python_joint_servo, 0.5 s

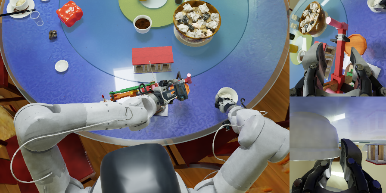R joints -129 72 63 -113 -133 17 30, 467 -382 49, 68 18 -71, -26 97 0, 6. L joints -47 -80 35 -113 -17 25 -4, 437 -139 271, 62 -66 -43, -76 -35 -55, 45. Camera 58 -22 1139, 36 1 -93, 1 -100 -1
right.servo_j([-2.254, 1.264, 1.092, -1.978, -2.316, 0.301, 0.515])
right.gripper.move(0.006)
left.servo_j([-0.825, -1.392, 0.612, -1.968, -0.291, 0.429, -0.075])
left.gripper.move(0.045)

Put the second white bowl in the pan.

right.servo_j([-2.186, 1.291, 1.073, -1.990, -2.304, 0.345, 0.460])
right.gripper.move(0.000)
left.servo_j([-0.786, -1.359, 0.636, -2.067, -0.224, 0.561, 0.070])
left.gripper.move(0.046)
